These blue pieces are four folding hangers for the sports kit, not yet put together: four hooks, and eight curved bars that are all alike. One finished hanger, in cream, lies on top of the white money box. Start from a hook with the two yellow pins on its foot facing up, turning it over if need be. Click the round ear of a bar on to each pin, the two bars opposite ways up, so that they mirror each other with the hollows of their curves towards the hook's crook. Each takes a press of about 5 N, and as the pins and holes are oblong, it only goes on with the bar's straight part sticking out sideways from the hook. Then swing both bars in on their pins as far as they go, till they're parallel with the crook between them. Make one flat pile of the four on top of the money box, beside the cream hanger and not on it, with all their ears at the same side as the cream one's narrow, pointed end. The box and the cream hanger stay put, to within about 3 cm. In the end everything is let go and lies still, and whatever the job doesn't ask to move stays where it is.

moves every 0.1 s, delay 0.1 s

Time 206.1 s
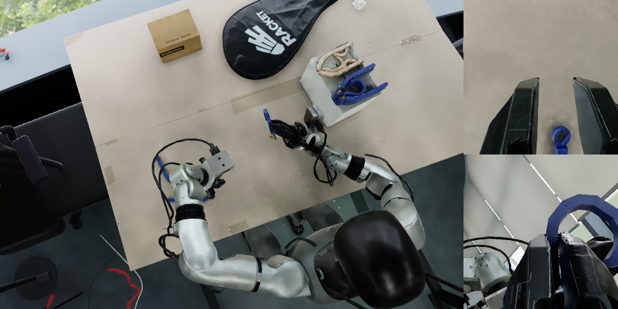C580 R522686302419445522481560578006e599707268 L494719272550586508549479416019e483661227

L520479526504491477500
L519479525504491477500
L518479525504492477500
L516479524504491477500
L515479524505491476500
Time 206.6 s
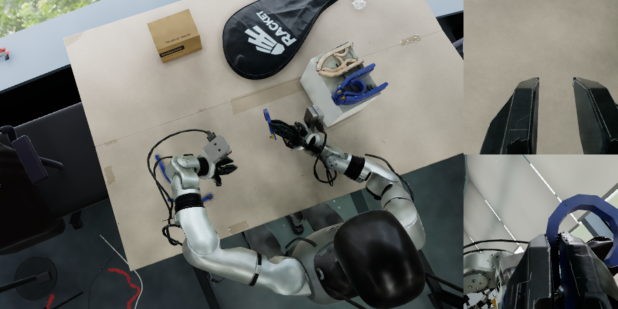C580 R522686302419445522481560578006e599707268 L503713281574566517550464421019e484665233

L514479523504491476500
L513479523504491476500
L510478523504490477500
L510478522504490477500
L509479521504491477500
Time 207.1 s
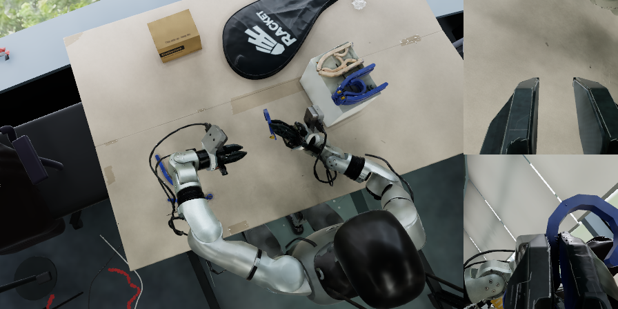C580 R522686302419445522481560578006e599707268 L509707290588537529545450426019e485672238

L508479521504491476500
L506479521504491477500e505520506
L505479520503491477500e506521505
L504480519503491477500
L503478519504492478500
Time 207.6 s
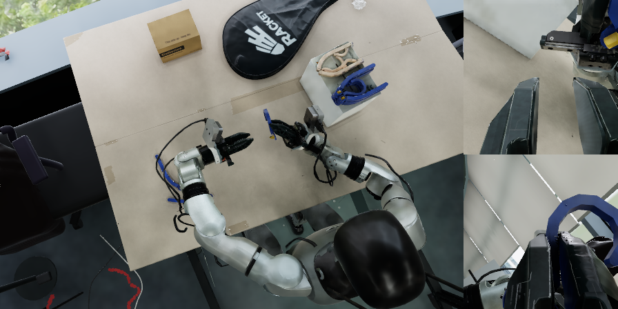C580 R522686302419445522481560578006e599707268 L513702298591506541535438430019e488680241

L502480518504491477500
L501480518504491477500
L499481517504491477500
L499482517503492477500
L497483516503491477500
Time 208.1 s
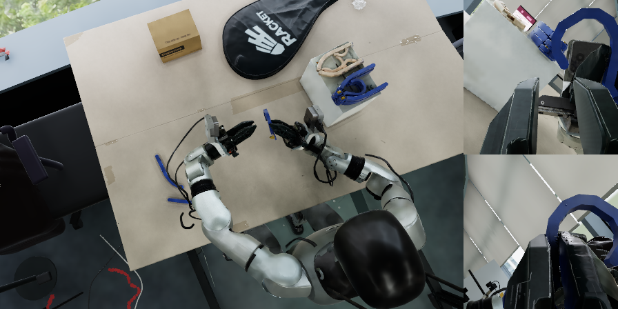C580 R522686302419445522481560578006e599707268 L514696305582476552522430432019e492687244

L498487510502494484500e508512503
L496489505503497492500
L499492502
L502495501
L502494500
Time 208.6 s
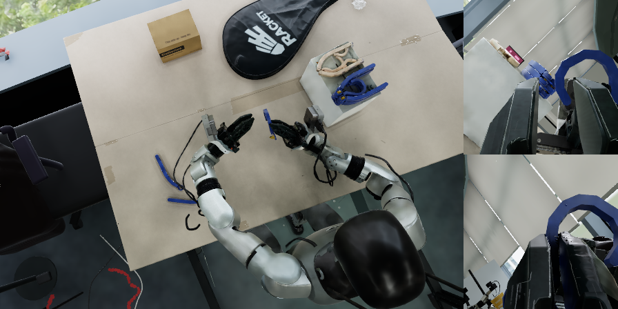C580 R522686302419445522481560578006e599707268 L513694309572461557515428432019e495691245

L503493500
L502495500
L501497500
hold
hold
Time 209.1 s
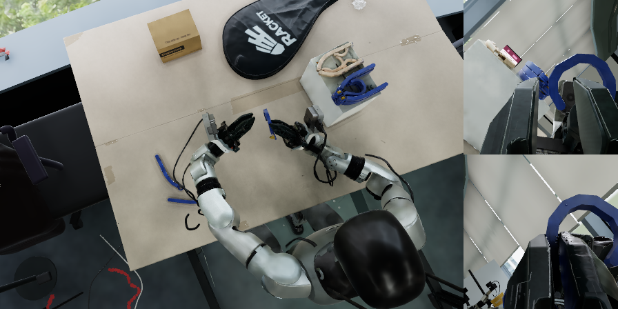C580 R522686302419445522481560578006e599707268 L513692309573461556515429431019e494690245

hold
hold
L507500502
L513500504499501500500
L515500504
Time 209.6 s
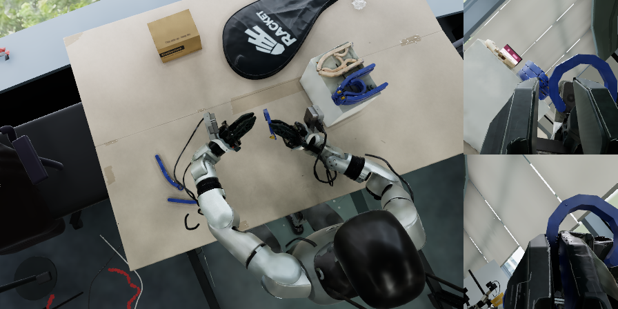C580 R522686302419445522481560578006e599707268 L515692309574461556515429431019e494690245

L512500503499501498500
L508500501
L507500501
L507500502e503510497
L508499503e504511497
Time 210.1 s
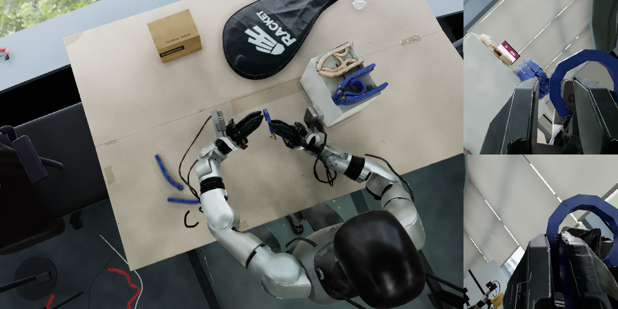C580 R522686302419445522481560578006e599707268 L519692310574461555513428432019e494691245

L510501502
L506498502
L506500501
L505501500
L504501500500500500490
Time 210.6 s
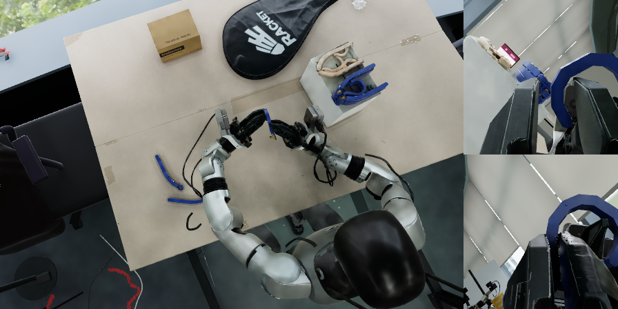C580 R522686302419445522481560578006e599707268 L521692311573461556513428432019e495693244

L503501499500500500490
L501501499500500500495
hold
hold
hold
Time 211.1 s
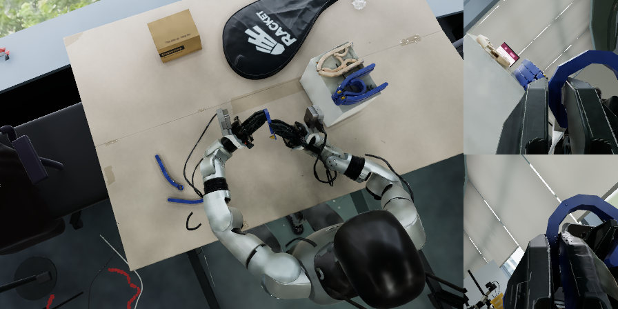C580 R522686302419445523482560578006e599707268 L522692311574461555513428432009e495694244

L501501500500500500491
L501501500500500500491
L501501500500500500492
L501501500500500501493
L501500500500500501493
hold
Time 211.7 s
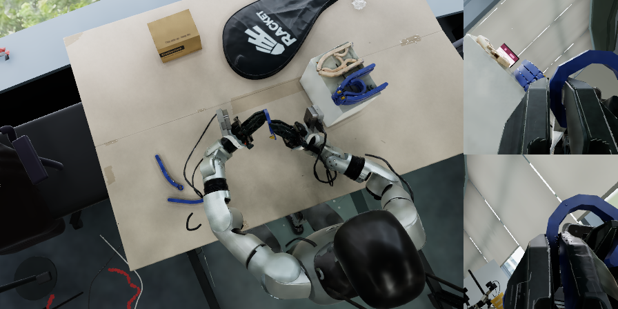C580 R522686302419445522481560578006e599707268 L522692311573461555513428432008e495694244

hold
hold
hold
R499500500499500500514
R499500500499500500514
R499500500500499500510
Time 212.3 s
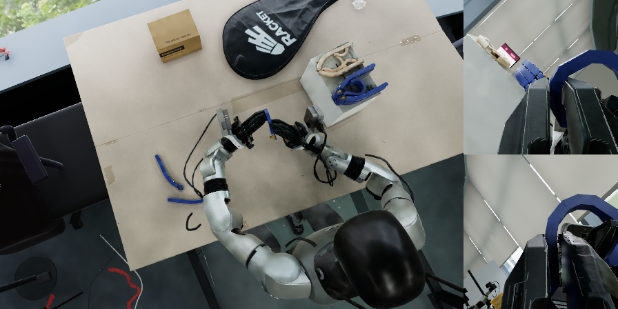C580 R523686302419445523482560578013e599707268 L522692311573461556514428432008e495694244

R499500499
hold
hold
hold
R502500501
R504500501
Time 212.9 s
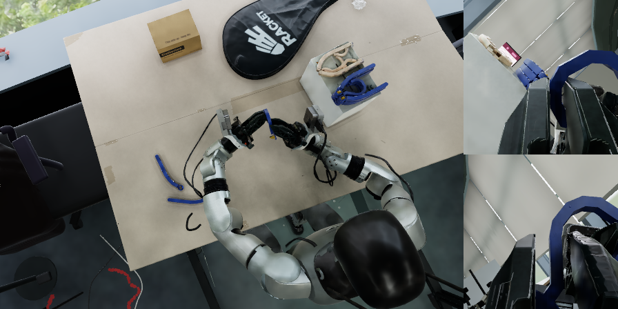C580 R522686302419445522481559578018e600707268 L522692311574462556514428432008e495694244

R512499504 L495500499
R520498507 L490501497
R518498507 L491506496498500508493
R509498503 L495510494496500516493
R504499502 L499512492495500521493
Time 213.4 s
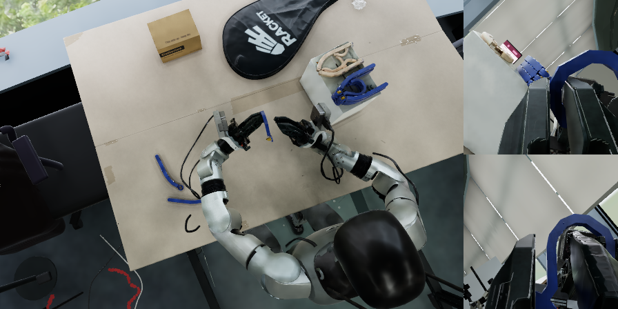C580 R527686303419446521480559578018e603706268 L520693310575465556517428433008e494693243

R503500503 L504514491494502521493
R503500503e500504495 L502516491493501522493
R503501503e499504495 L501517492493501522493e491495489
R502500502 L500515492494501522493e492495490
L499514493495500522493
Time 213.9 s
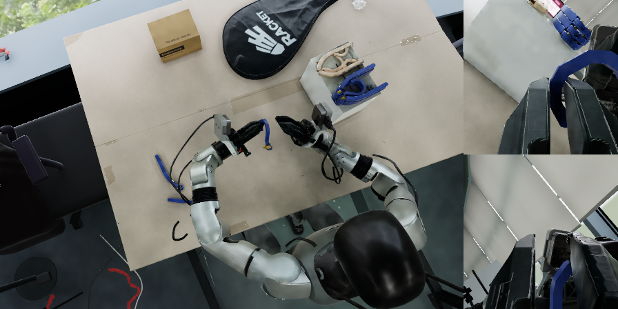C580 R527685303419445522480560578018e603706267 L520700306583497556539431439008e488689237

L497514493495499523493
L497514493495499522493
L499515492495500522493
L498516492495500522493
L498517492495501523493
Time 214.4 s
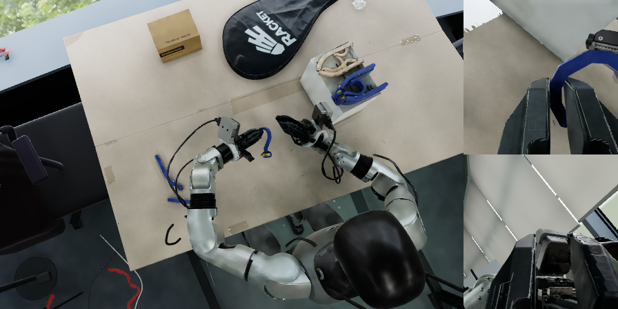C580 R528685304419445522481559578018e603706267 L520707302579529554560443444008e485685234

L497517493495500523493
L496518493494500523493
L496518492494500523493
L495519492494499523493
L494520492495499523493
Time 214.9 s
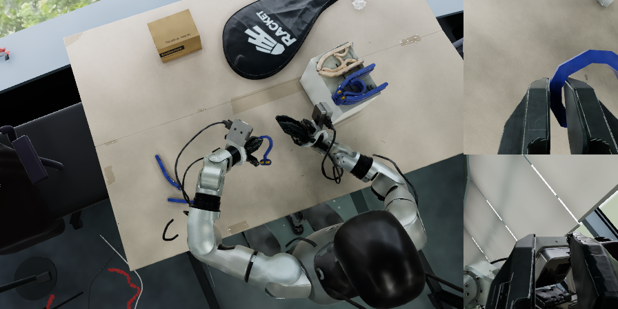C580 R528685304419445522481560578018e603707267 L520714298565558548575460446008e484681234

L493519493495499523493
L494520493495500523493
L495520493495500523493
L495521492495500522493
L494520493495499522493
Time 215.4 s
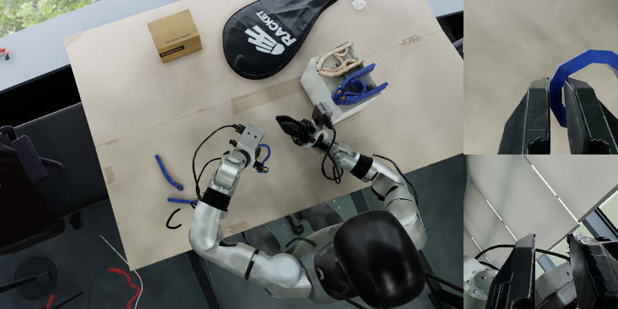C580 R528685304419445522481560578018e603707267 L518723294542581542584484448008e485680237

L496519493495499520493
L496512495496499515493
L497510498498499507493
L496509501
L498509503
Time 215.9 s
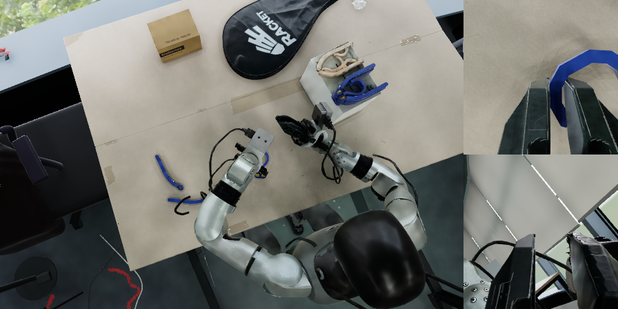C580 R528685304419445522481560578018e603707267 L518730291523590536585499448008e488681241

L497508504
Re498503497 L497508504
Re498503496 L497508504
L497506504
L497505504
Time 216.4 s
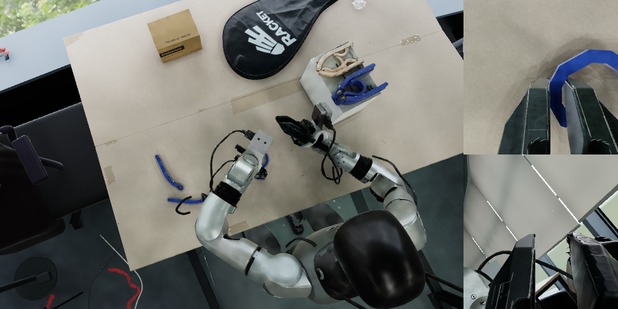C580 R528685303419445522481560578018e602707266 L518734291523590536585499448008e488683240

L497504504
L498503503501499501514
L497501503501499501508
L497500503501499500505
L497500503
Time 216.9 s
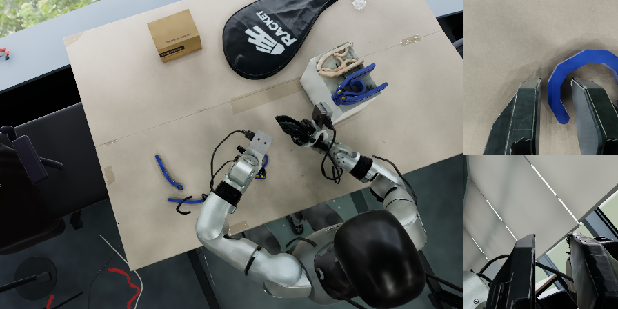C580 R528685304419445522481560578018e602707266 L518735291523590536585499447016e488684240

L497500503
L497500503
L497500502
L498500501
hold
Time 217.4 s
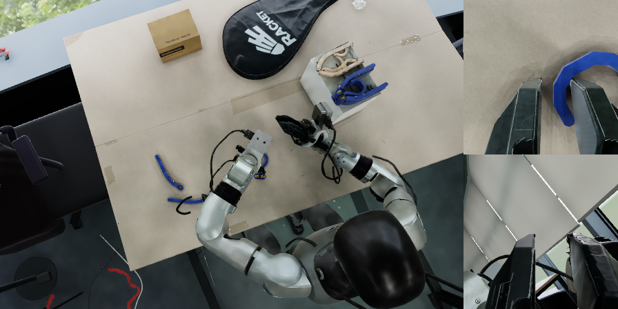C580 R528685304419445522481560578018e602707266 L517735292523590537585499448016e488684240

hold
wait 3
L500496500
L500491500
L501483500
L503476501
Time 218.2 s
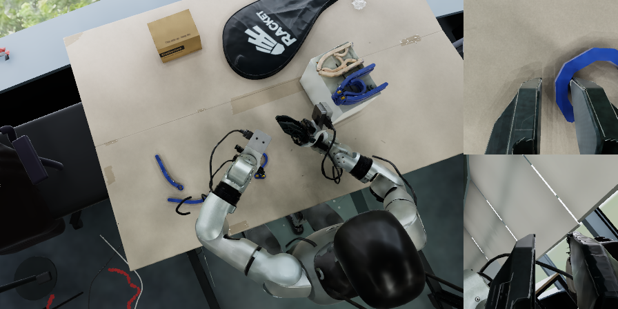C580 R528685304419445522481560578018e602707266 L516734292522590537586500449016e488683240

L489479499502495499509
L474486496503488499509
L464489496504484499506
L467490497505485498500
L472491499505488498500
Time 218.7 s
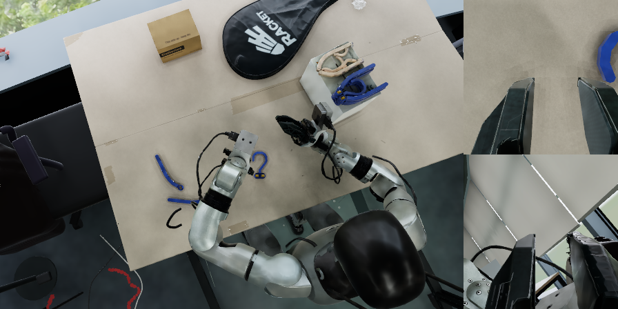C580 R528685304419445522481560578018e602707266 L505728290514590542593503462024e484680235

L473492499505488498500
L469492499505486498500
L472493500504487498500
L469494500504486498500
L466495499505485498500
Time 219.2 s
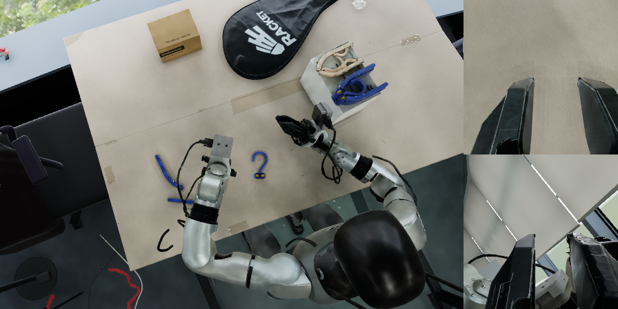C580 R528685304419445522481560578018e602707266 L492726288506588548598504481024e481678228

L468495498504486498500
L468494500505486498500
L466495500505485498500
L467497499505486499500
L466497499505486499500
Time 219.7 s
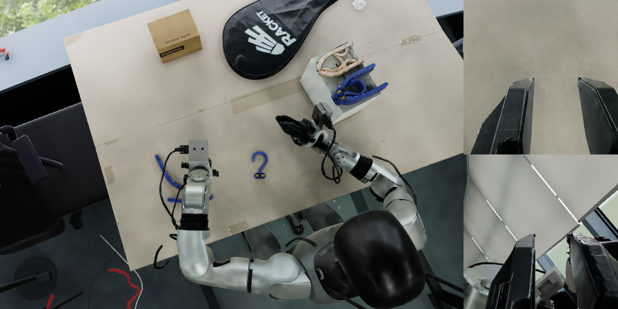C580 R528685304419445522481560578018e602707266 L476725287494585553600504504024e480677223

L462497498505485499500
L464497498504486500500
L463498498504486500500
L465499497504486500500
L467500497504487500500
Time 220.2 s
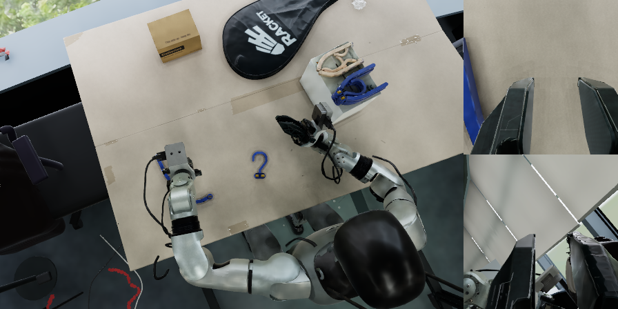C580 R528685304419445522481560578018e602707266 L462725286484582554597502525024e480677221

L477500499503491500500
L481500499503493500500
L483500500502493500500
L484499501503494500500
L487500500502495500500
